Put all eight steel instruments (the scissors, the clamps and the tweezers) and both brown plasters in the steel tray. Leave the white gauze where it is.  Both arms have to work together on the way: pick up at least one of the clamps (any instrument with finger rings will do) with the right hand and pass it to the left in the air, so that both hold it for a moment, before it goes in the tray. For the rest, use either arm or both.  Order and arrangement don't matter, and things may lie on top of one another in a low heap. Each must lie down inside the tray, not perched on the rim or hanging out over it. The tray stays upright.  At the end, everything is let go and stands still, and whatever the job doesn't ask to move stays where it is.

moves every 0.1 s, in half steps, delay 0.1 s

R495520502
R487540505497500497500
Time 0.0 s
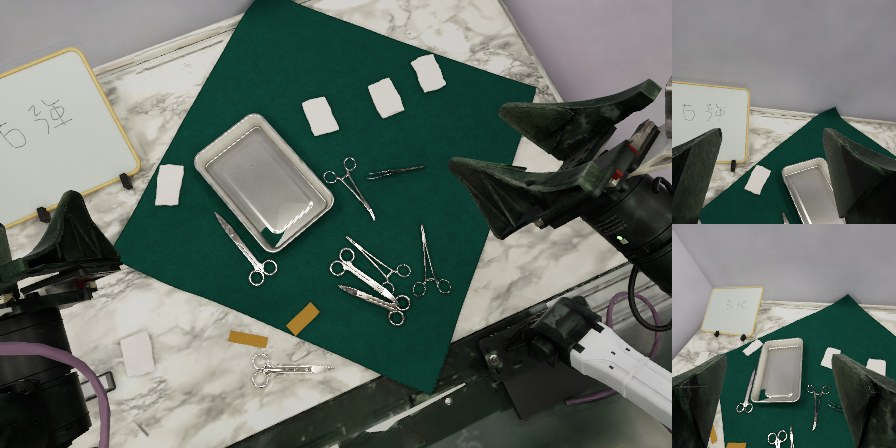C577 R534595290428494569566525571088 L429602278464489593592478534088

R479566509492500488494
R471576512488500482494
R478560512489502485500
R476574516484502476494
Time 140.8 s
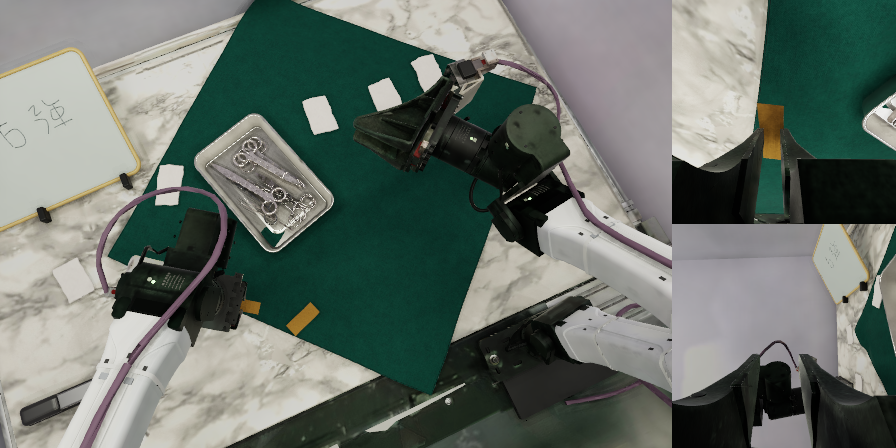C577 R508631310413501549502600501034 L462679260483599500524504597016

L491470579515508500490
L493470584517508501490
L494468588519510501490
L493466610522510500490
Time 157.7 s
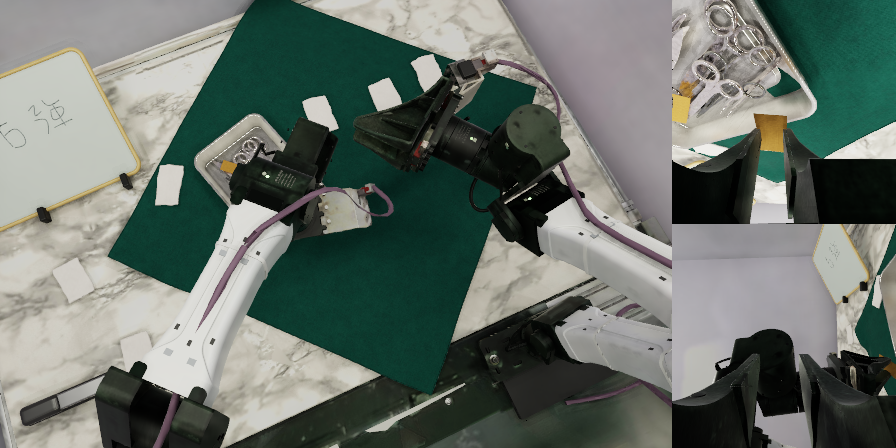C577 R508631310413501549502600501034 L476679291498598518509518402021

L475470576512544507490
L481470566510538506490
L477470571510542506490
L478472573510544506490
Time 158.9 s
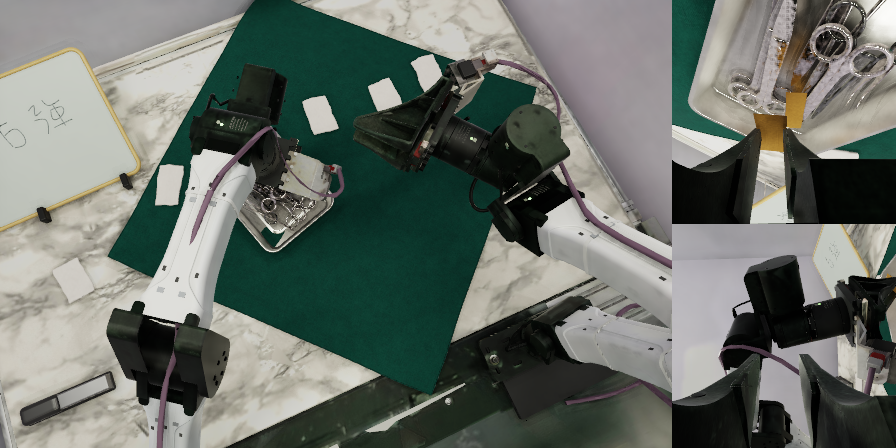C577 R508631310413501549502600501034 L465684319502596528467527410021

L514514519505508498490
L511512515
L509508510503502497490
L508506508
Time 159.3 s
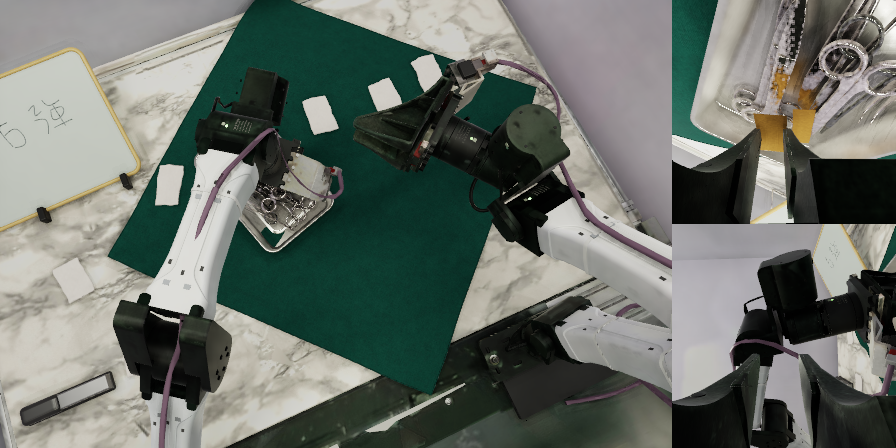C577 R508631310413501549502600501034 L465688321503596528464527411021

L508508506501502498490
L508510506
L508512506
L508506506
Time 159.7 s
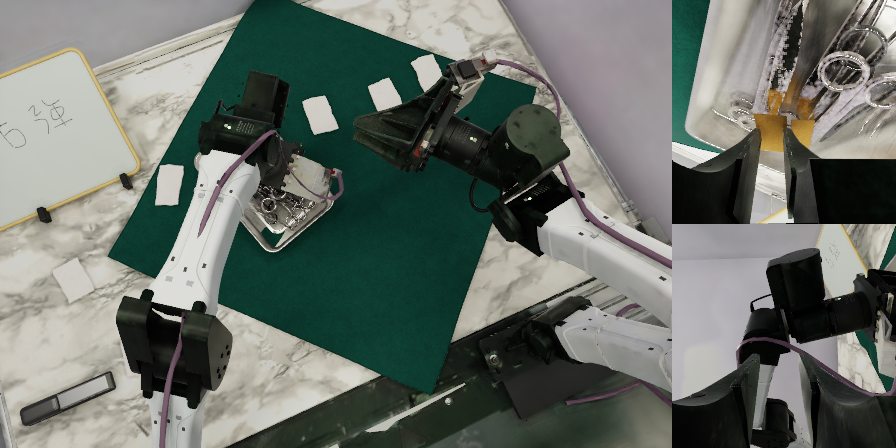C577 R508631310413501549502600501034 L465691321503596527464526410021

L508498506
L508492506
L508490506
L507490503
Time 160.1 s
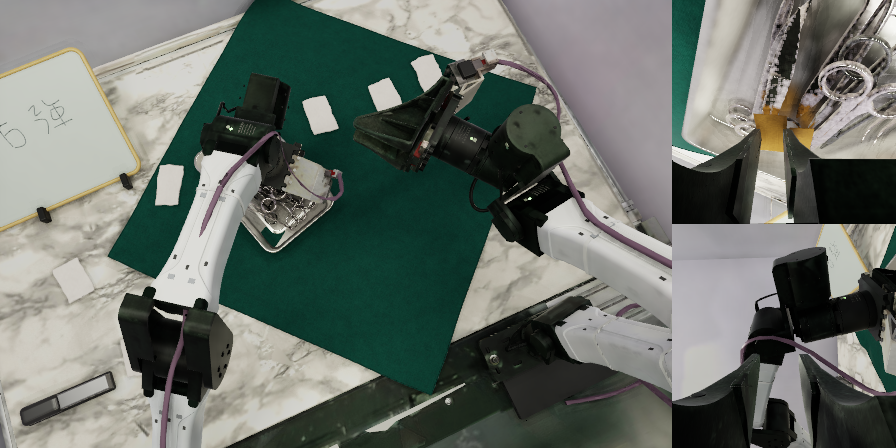C577 R508631310413501549502600501034 L465692321503596528464527411021

L507490503
L507490503
L507490503
L507490503
L506492502
L506490502
L506492502
L506492502
L504492502
L501492503
L501492503
L501492503
L501492503
L501492503
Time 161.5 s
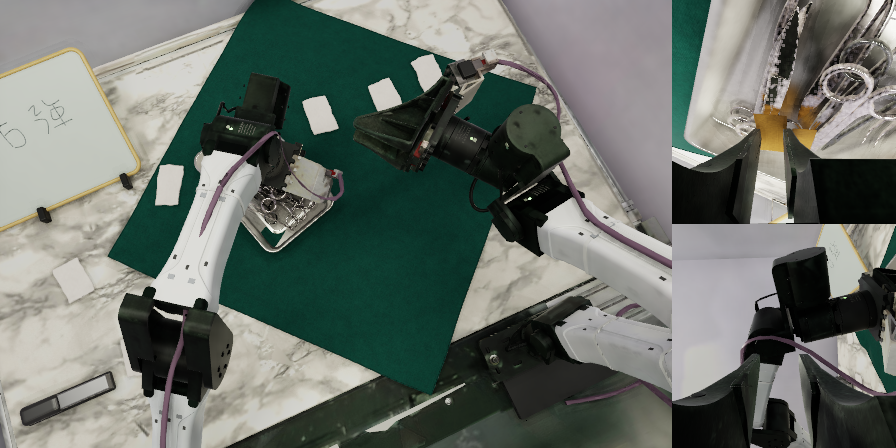C577 R508631310413501549502600501034 L466692321504596528464527411021

L499492502
L497494501
L496496500
L496498500
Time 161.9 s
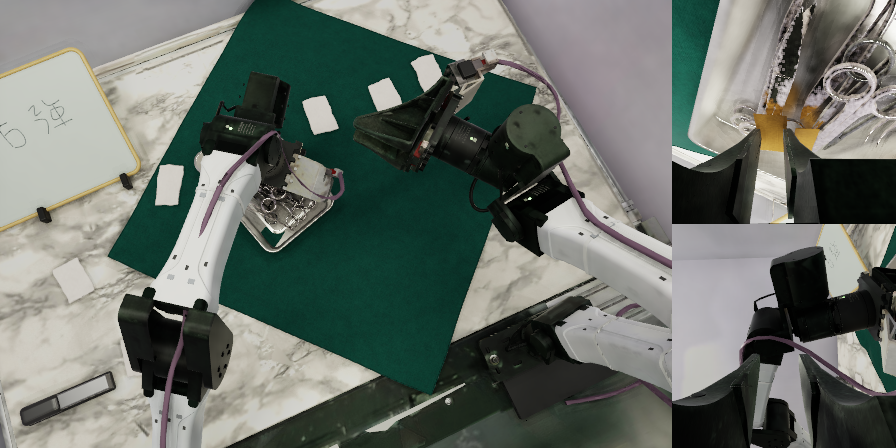C577 R508631310413501549502600501034 L466691321505596528464528411021

L496498498
L498496499
L498496499
L496494498499498502514
L496492500499498502513
L496472500502498501512
L497458497502500501500
L493434486502498501500
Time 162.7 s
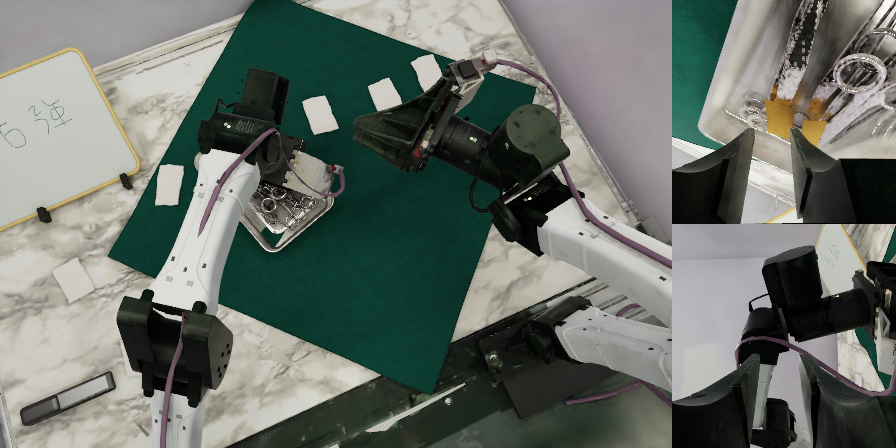C577 R508631310413501549502600501034 L466688323505595530464530412033

L489406480
L470390448499492502500
L454382418497486501500
L440414395493482501500
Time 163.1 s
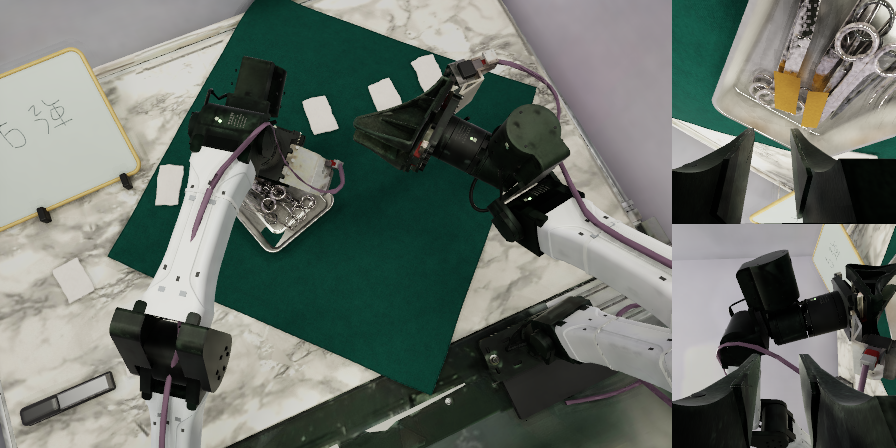C577 R508631310413501549502600501034 L466676319505595531465531412033

L432448394492476503500
L432486404492474503500
L448516437494478504500
L452522443497480503500
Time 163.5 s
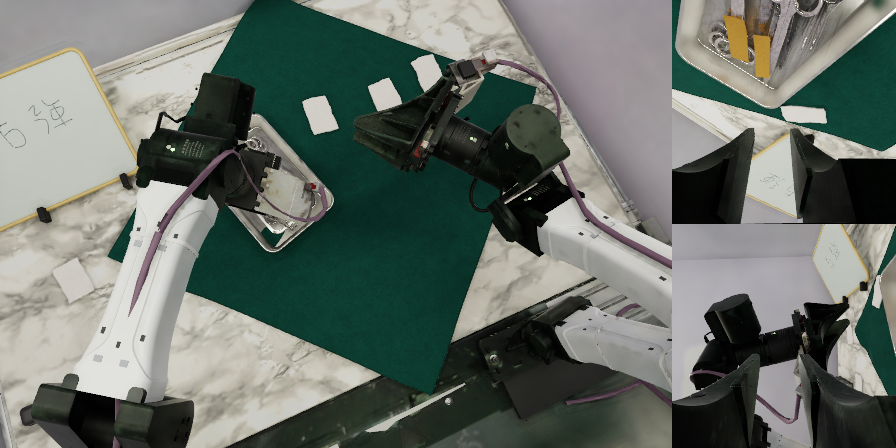C577 R508631310413501549502600501034 L457667302502596528472527408033

L452514443502478501500
L443506429502476501500
L451494447506478500500
L452490450508478501500
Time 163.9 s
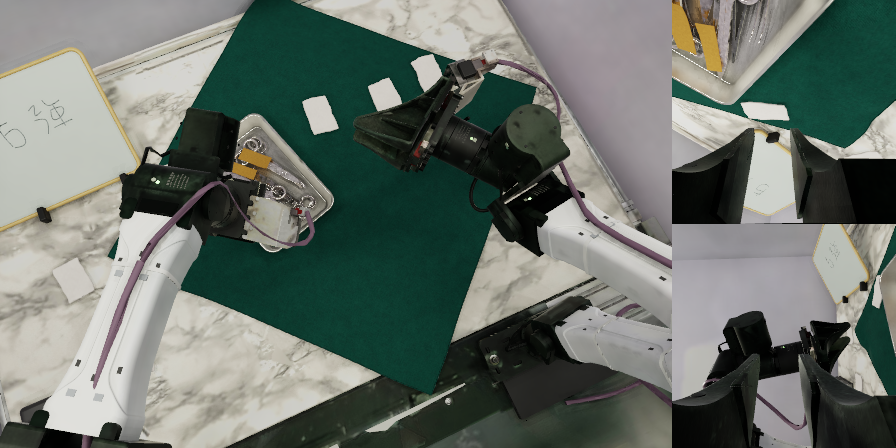C577 R508631310413501549502600501034 L451668292500597526478525406033

L451500445506478502500
L445514425499476502500
L452512439499480502500
L451508441502480501500
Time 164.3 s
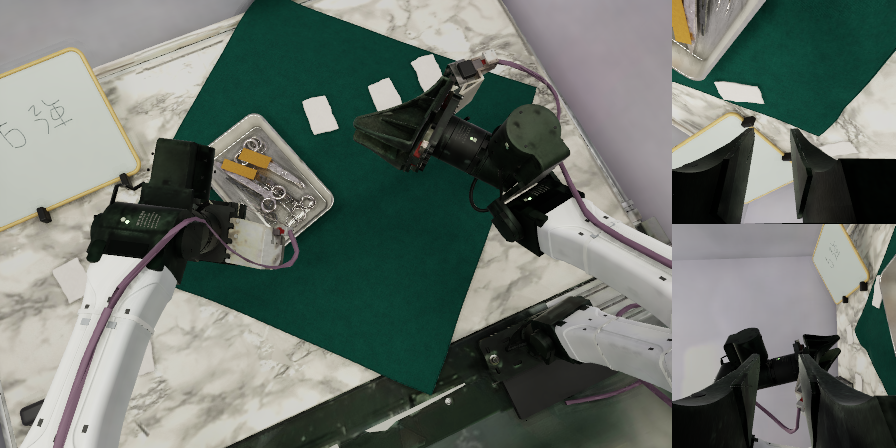C577 R508631310413501549502600501034 L445667283498596527486527405033

L452508439502480501500
L445514423499476502500
L454512438499480502500
L456512438499480502500
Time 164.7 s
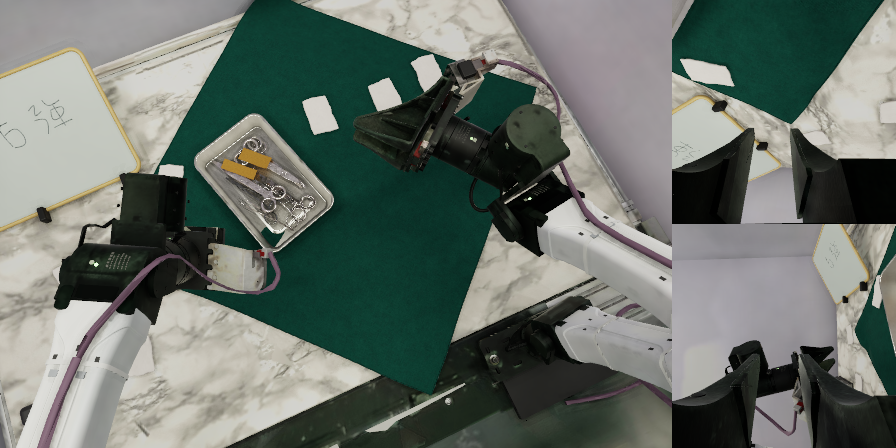C577 R508631310413501549502600501034 L439666273496596529493528404033

L454514433499480502500
L447520419497476503500
L454518433497480503500
L457514437497482501500
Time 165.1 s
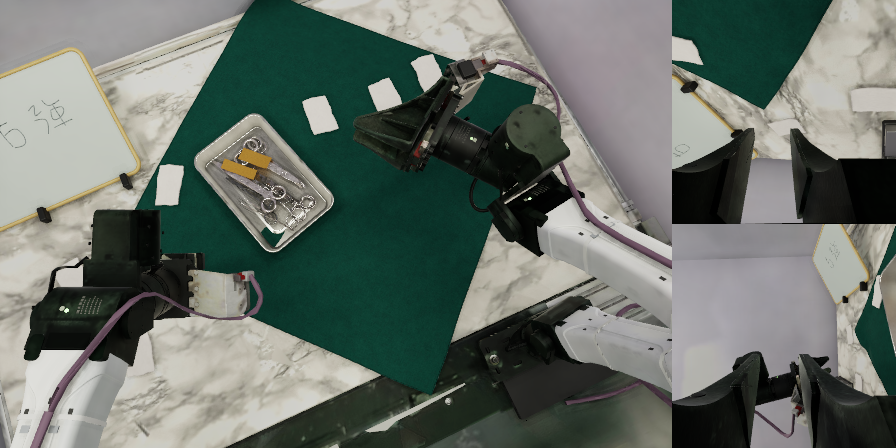C577 R508631310413501549502600501034 L433666263493595530500530405033

L460518440496484500500
L459524433493484501500
L464522440493486501500
L478522454493492501500
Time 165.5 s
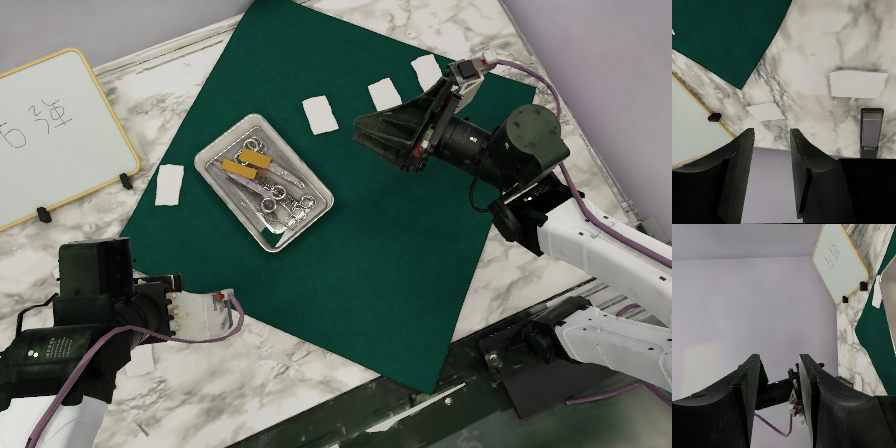C577 R508631310413501549502600501034 L428665256491595531507532405033

L480524459491494501500
L482528460489496500500
L481528462489496500500
L485528463489498500500
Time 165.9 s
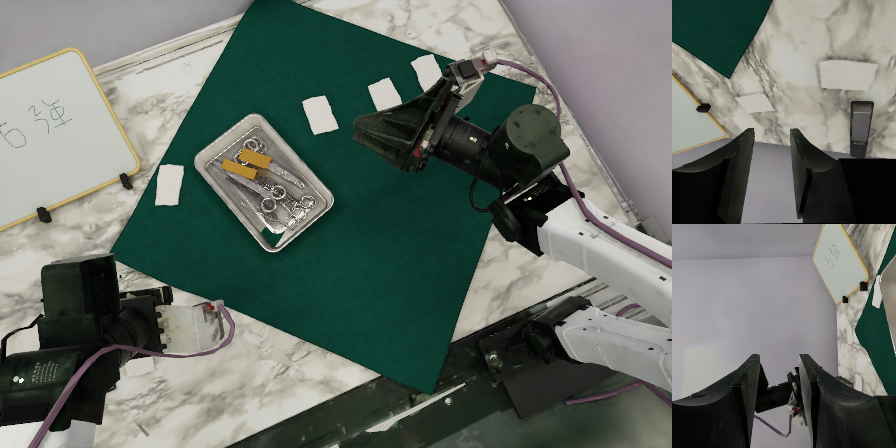C577 R508631310413501549502600501034 L425665252490594531509532406033

L489528465490500498500
L489528465490500498500
L490528466490498498500
L493528469490500498500
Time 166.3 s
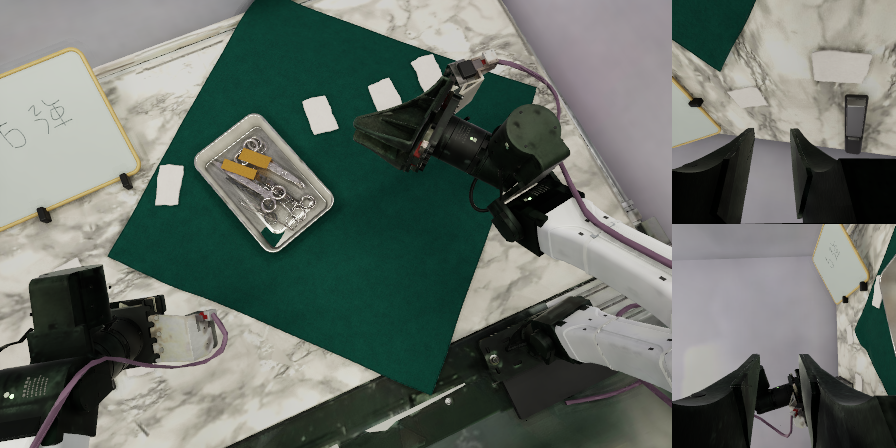C577 R508631310413501549502600501034 L423665249489594531510532406033

L497528475491500496500
L498528478489500495500
L501528481489500495500
L503528482489500495500
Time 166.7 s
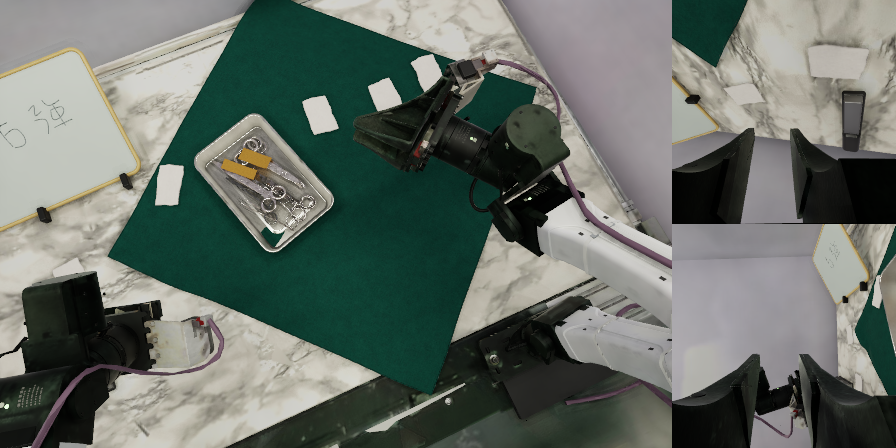C577 R508631310413501549502600501034 L422665248488594531509533406033

L503528482489500495500
L505528483489500495500
L504524484491500496500
L502518490493500497500
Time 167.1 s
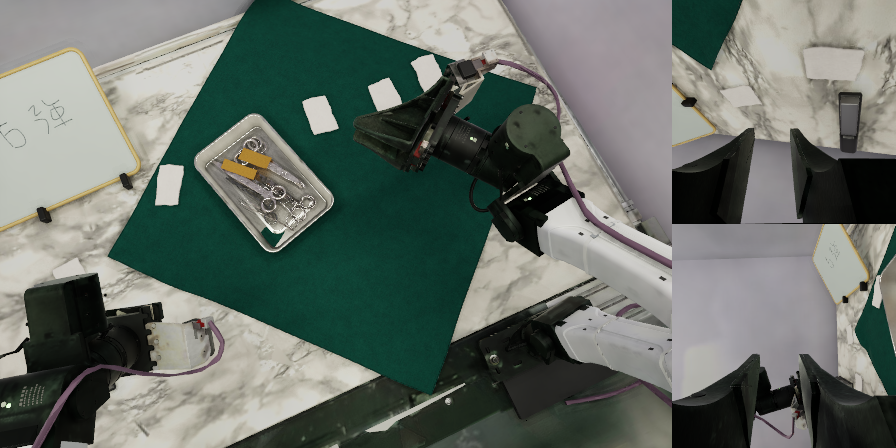C577 R508631310413501549502600501034 L422667247489595530510531405033

L500512494
L500508496
L501506498
hold
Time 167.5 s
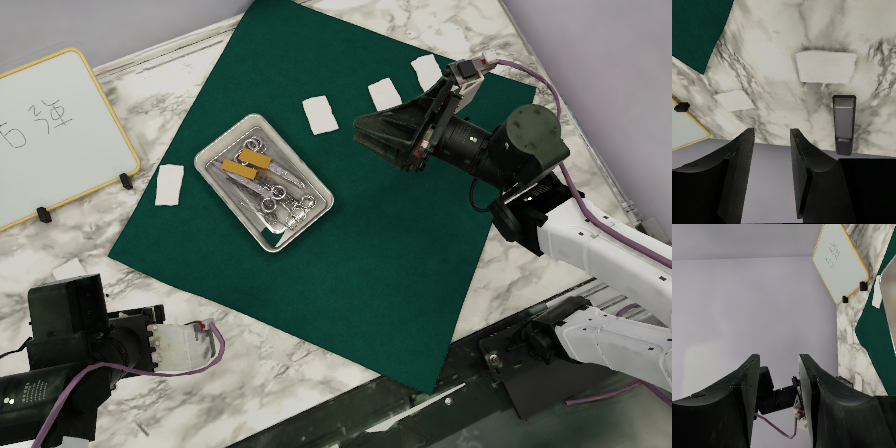C577 R508631310413501549502600501034 L422668246490596528510528405033

hold
hold
hold
hold
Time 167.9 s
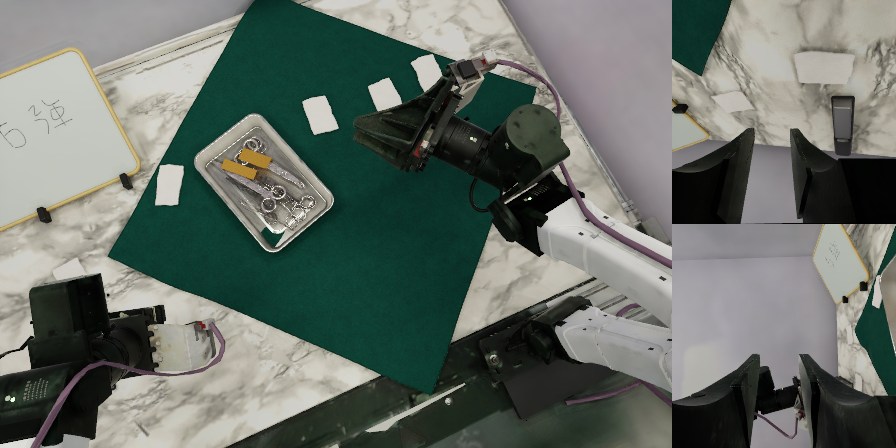C577 R508631310413501549502600501034 L422669246490596527510528405033

hold
hold
hold
hold
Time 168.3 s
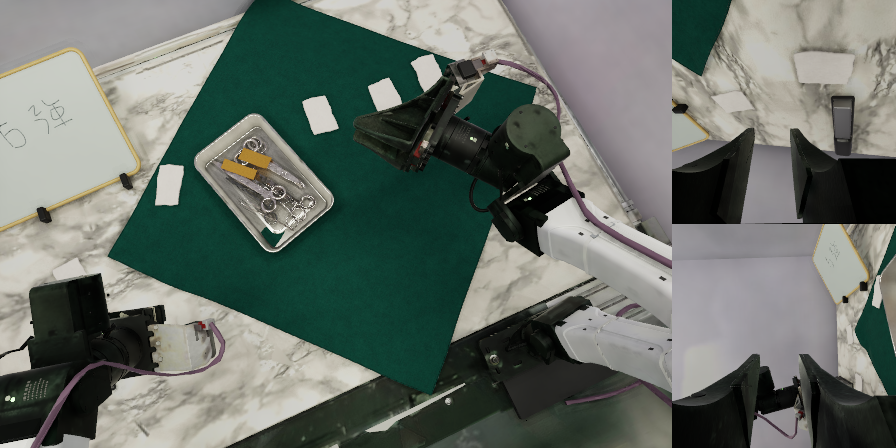C577 R508631310413501549502600501034 L422669246490596527510528405033

hold
hold
hold
hold
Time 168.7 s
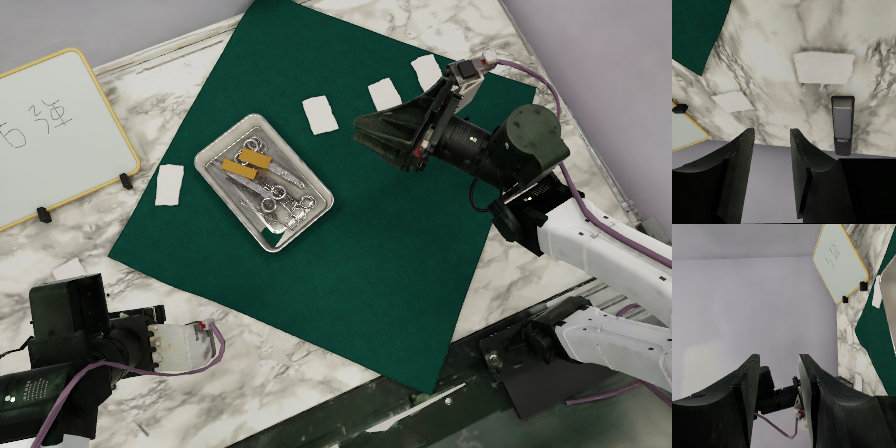C577 R508631310413501549502600501034 L422669246490596527510528405033

hold
hold
hold
hold
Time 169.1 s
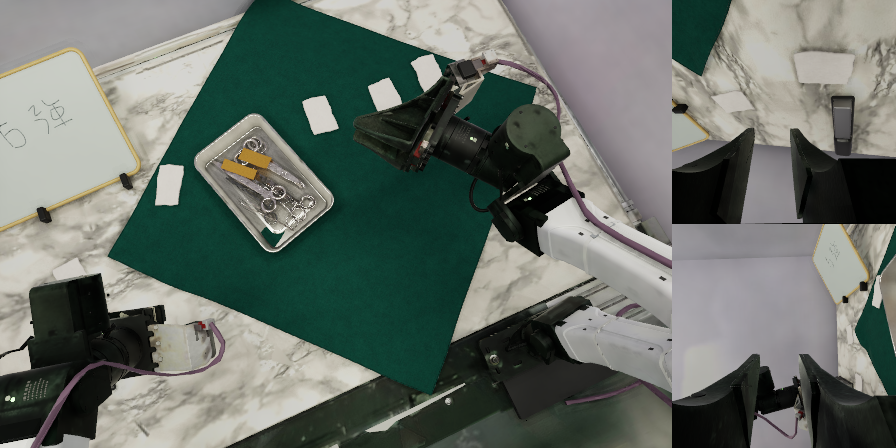C577 R508631310413501549502600501034 L422669246490596527510528405033

done
